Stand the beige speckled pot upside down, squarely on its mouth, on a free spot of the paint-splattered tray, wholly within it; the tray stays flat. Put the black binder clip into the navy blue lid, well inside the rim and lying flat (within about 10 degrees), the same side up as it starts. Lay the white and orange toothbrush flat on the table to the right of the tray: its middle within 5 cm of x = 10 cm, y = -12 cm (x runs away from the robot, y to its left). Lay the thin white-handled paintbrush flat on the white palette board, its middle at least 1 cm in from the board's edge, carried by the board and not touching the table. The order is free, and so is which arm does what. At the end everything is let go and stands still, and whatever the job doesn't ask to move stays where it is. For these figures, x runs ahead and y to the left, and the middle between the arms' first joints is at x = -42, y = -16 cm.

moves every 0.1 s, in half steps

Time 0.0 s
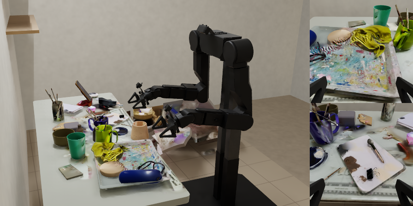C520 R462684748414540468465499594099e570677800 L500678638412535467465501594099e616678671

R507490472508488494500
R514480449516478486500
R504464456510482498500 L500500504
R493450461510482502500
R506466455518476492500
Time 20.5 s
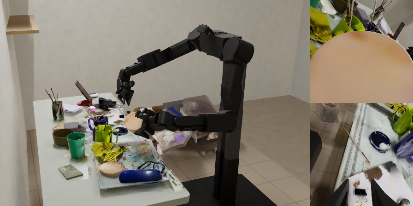C520 R455684751516560422418464455030e500620829 L476672647426539555520435573092e587663636

R466508569524498509500 L492502468486498502490
R463504572523498511500 L494502463486498502490
R466512582528494513500 L492502460480498505490
R471506569522498510500 L492500464484498503490
R465504576523500511500 L493500461484498503490
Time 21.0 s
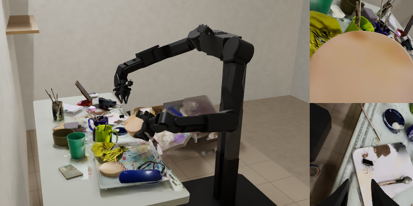C520 R450687764516575436425467443030e498613830 L476674641425544550522446581092e588661633

R465510585528494513500 L493502461478498506490
R470504572522498510500 L493502466486496502490
R467502575523498511500 L495504465486496502490
R467508584529494515500 L494506463480498505490
R471504571522500510500 L494502468486500504490
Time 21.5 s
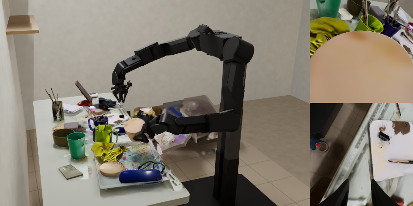C520 R445690777513588454434473430030e496609829 L476677637423548543525461589092e589659630

R471502575522498510500 L493504461485498505490
R466506587528494513500 L492508460478496506490
R472502573522498510500 L496508469486496502490
R471500575523500511500 L497512470486498502490
R468504588529494515500 L496520469480498505490
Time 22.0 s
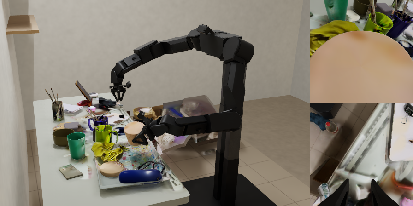C520 R440692790507596472443481420030e495606829 L476680632421550535526477594092e590658628

R473500574522498510500 L497518470486498502490
R476500575522500510500 L498522472487498501490
R471502575524496513500 L496524473484498503490
R475500574522498510500 L498526477486498502490
R481496559514502507500 L499516478491496500490
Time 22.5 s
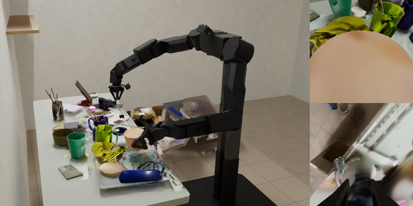C520 R436694801501599489449491414030e494604828 L475686629419552529527489596092e590657627

R482496551512502507500 L500518480494496501490
R482496551512502507500 L500522482492498502490
R484496551511502506500 L504528485493498499490
R484494550511502506500 L506526484495496498490
R485494544511502506500 L506522484496496497490
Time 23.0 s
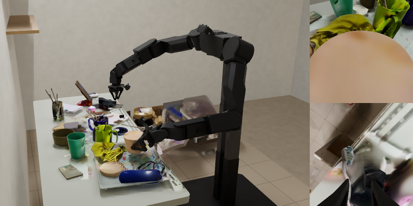C520 R434695807498600496452496412030e494604828 L475688628418551525527496596092e590657627

R485492543510502507500 L505522487495498498490
R486492540510502507500 L505524487
R486492542510502507500 L507526486496496497490
R487492539509504505500 L506524484496496497490
R490492536506504504500 L506516489
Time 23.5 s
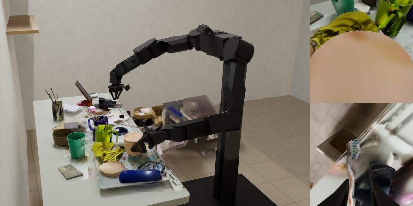C520 R433696809495600501454499411030e494604828 L474691628417551523527500596092e589657627

R490490531504504503500 L506512489
R491490528504506503500 L506512489
R492490530504506503500 L506510489
R490490527504504503500 L506512489
R493490528504504503500 L504508489
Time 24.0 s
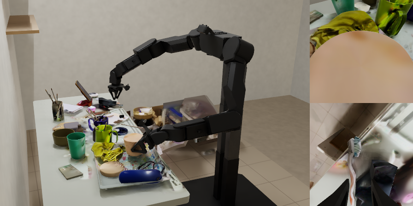C520 R432695811495600501454499411030e494604828 L475692627418552523527499596092e589657627

R494492525 L503506492
R499496516 L502502495
R498498505
hold
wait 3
L500506500
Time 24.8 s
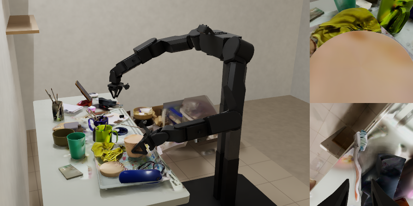C520 R431695813494600503452499412030e494603828 L475692626418552523526499596092e590656627

L500512500
L500512500
L501516502
L499514503
L500512504
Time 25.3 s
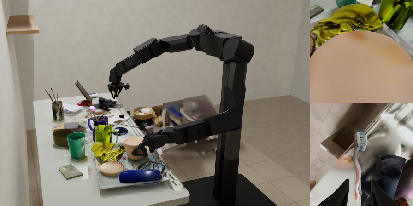C520 R431695813494600503452499412030e494603828 L476695626418553522526500597092e590656626

L498512505
L498516505
L497514508
L500520509
L501526506
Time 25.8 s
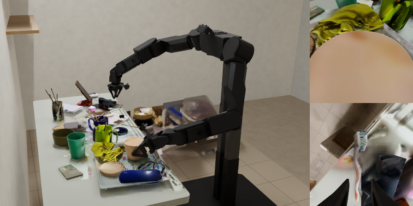C520 R431695813494600503452499412030e494603828 L475696625417551522526501597092e589656626

L503526505
L500500500500500500490
hold
L498500505
L498502505
L498504505502500499514
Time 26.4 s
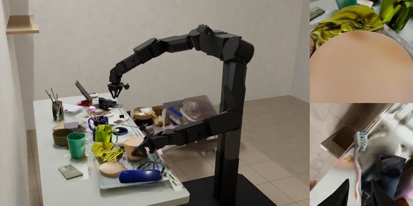C520 R431695813494600503452499412030e494603828 L475696625416550522526501597092e589656626

L498504505502500499509
L498502505500500500508
L498502505
L500502504
L500502504
hold
L513492499
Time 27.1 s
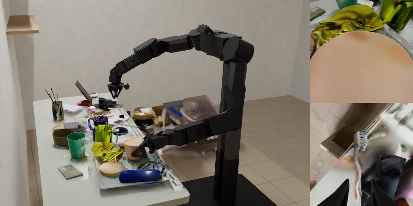C520 R431695813494600503452499412030e494603828 L475696625416550522526501597099e591656626

L523484493
L545460488
L572456475
L589448467
L587440473
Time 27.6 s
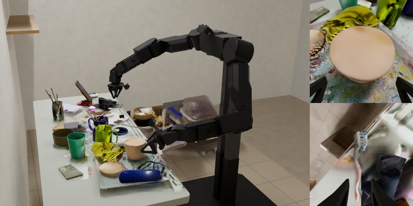C520 R431695813494600503452499412030e494603828 L488688622417551522526500597099e602655623

L550454485
L519478493
L500490500
L501492502
L501492502
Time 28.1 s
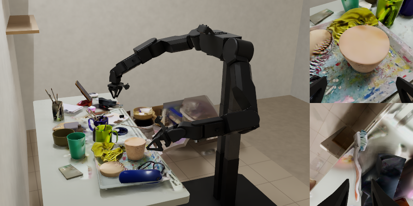C520 R431695813494600503452499412030e494603828 L493684620417551521526502597099e608653622

L501492502
L500494500
hold
hold
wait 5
R503506501500496500500
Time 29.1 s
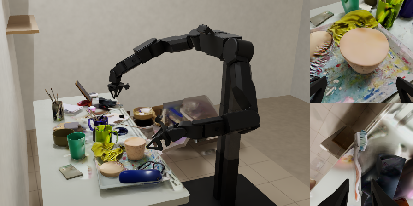C520 R431695813494600502453499412030e494603828 L493683620416550522526502597099e609653622

R508510503500490500500
R511514506501488497500
R519518511501490497500
R519518513501490497500
R523522516503488496500
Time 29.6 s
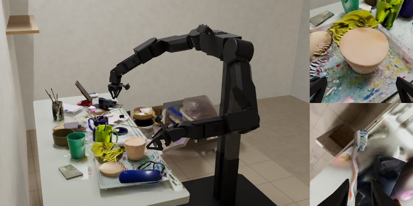C520 R431695813492600501462498408030e494603829 L493683620416550522526502597099e609653622

R522528514503494496500
R522530510
R519526507
R514526507
R513528505
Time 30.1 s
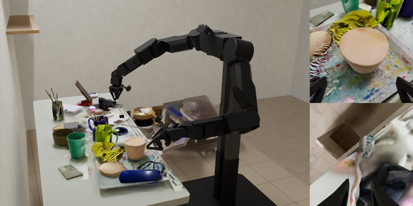C520 R432698814492600502464499407030e495604829 L493683620416550522526502597099e609653622

R512526507
R511526510
R510528502
R511530499
R513530494
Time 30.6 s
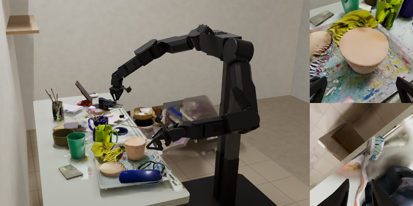C520 R433701816492600503464500407030e495606829 L493683620416550522526502597099e609653622

R509528496
R510526498
R510528498
R512530497
R512528497
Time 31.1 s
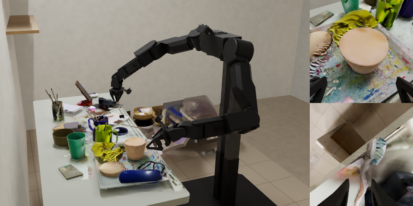C520 R433704816492600503464500407030e494607827 L493683620416550522526502597099e609653622

R514528498
R515526499
R517528499
R519528498
R519528498
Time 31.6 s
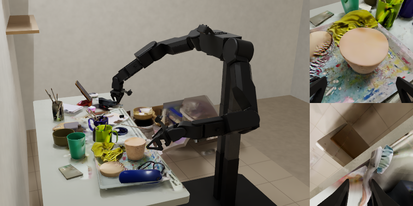C520 R434707817492600503464500407030e494609827 L493683620416550522526502597099e609653622

R519528498
R500500500500500500500
hold
hold
hold
R502502499500500500485
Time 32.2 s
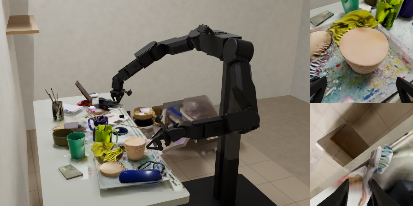C520 R434707817492600503463500407027e495609827 L493683620416550522526502597099e609653622

R502502499500500500485
R502502499500500500477
R501502502500500500486
R503484501500500500492
R505466502500500500492
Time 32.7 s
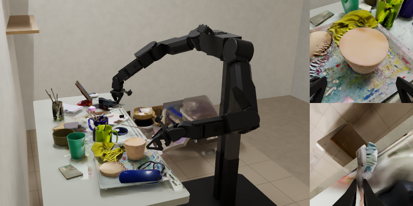C520 R434706816492600503464500407009e495608828 L493683620416550522526502597099e609653622

R506422495498498501492
R507384506
R503416505
R502470495
R510506493
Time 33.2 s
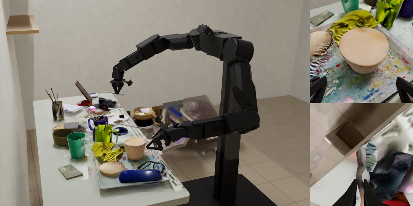C520 R434689818491599503462500407009e498598836 L493683620416550522526502597099e609653622

R508508489
R507508492
R508508494
R507508492
R506506495
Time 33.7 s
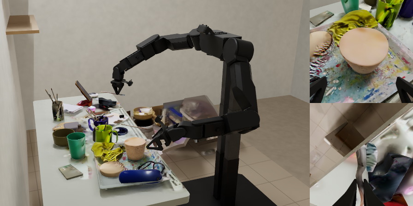C520 R435690818491600503463500407009e498599836 L493683620416550522526502597099e609653622

R503506496
R501502497
R501502497
hold
hold
R509496472
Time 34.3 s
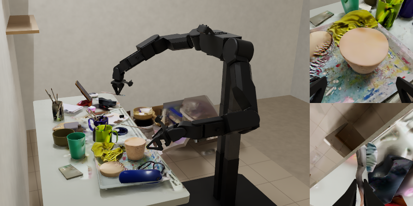C520 R436690817492600504462501407009e498599835 L493683620416550522526502597099e609653622

R518492443500498500492
R522490415496492500492
R511490429494494501492
R509486434494496501492
R511484438
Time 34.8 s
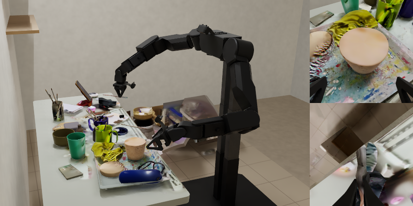C520 R441690805493600505464502407009e497600833 L493683620416550522526502597099e609653622

R515482420496496502492
R508486432495494503492
R511488433495494503492
R511488439
R517488419496496500492
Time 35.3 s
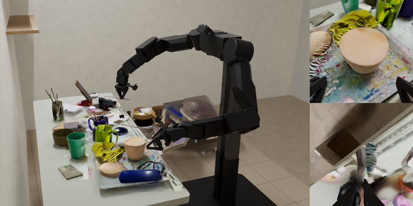C520 R445689790492600505465502406009e494602829 L493683620416550522526502597099e609653622

R512492432494494501492
R514496440496496500492
R518496445
R522500425
R517498432494494501492
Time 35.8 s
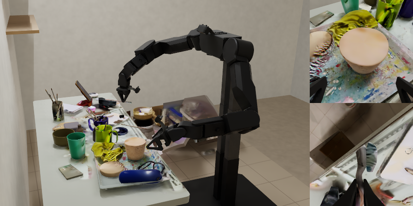C520 R449689775492600504468501405009e491606822 L493683620416550522526502597099e609653622

R516498440496494500492
R518498445
R522498428
R520498433495496498492
R518496439495496498492
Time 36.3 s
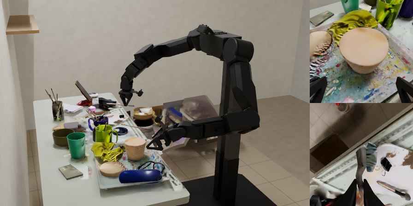C520 R454689760493600503470501405009e488611814 L493683620416550522526502597099e609653622

R517496446
R520498433498498501492
R519500438495496498492
R518498443
R515498447498500501492e490506460
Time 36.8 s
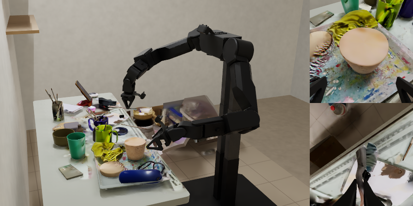C520 R459690748493600503471500404009e486615805 L493683620416550522526502597099e609653622

R521500431e489510448
R508496446
R501490451
R502494453500504500492
R511500438
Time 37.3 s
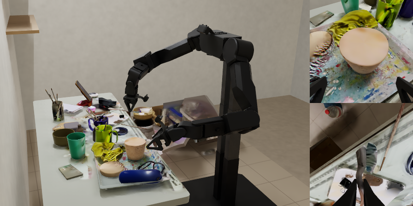C520 R463689733491600502473500404009e485619795 L493683620416550522526502597099e609653622

R516504449
R515504451498500496492e495502456
R508502452e492490451
R499498445504504503492
R495484447
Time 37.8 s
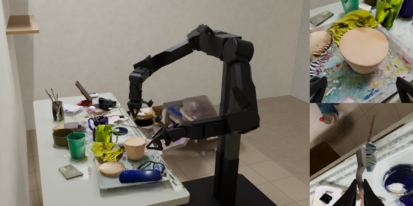C520 R470692718494600501476500403009e485622782 L493683620416550522526502597099e609653622

R496486449
R493492448501504502492
R494494436
R501488446499500503492
R495492452
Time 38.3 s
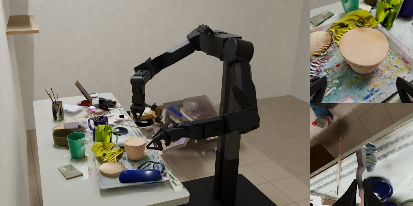C520 R475692704494600500478499403009e486622768 L493683620416550522526502597099e609653622

R491498449501502502492e497466442
R489502439e498456426
R487492453
R484498457
R484510452501502502492
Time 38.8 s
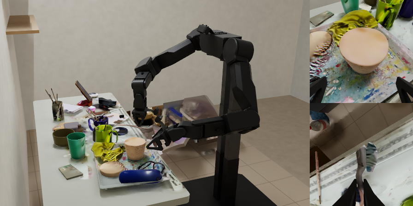C520 R477695691496600500478500402009e487618754 L493683620416550522526502597099e609653622

R475514447503504505492e514452416
R481498456503502505492e511454433
R472502473504502509492
R468516480503504505492
R470522488504506505492
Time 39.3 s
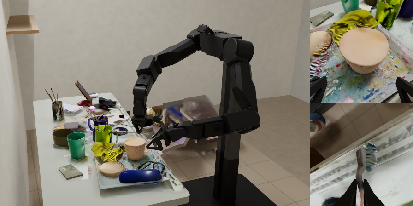C520 R478700681496600501479500402009e491613740 L493683620416550522526502597099e609653622

R478514482503504505492
R483508482
R480508494503504505492
R478504499503504505492
R481508502
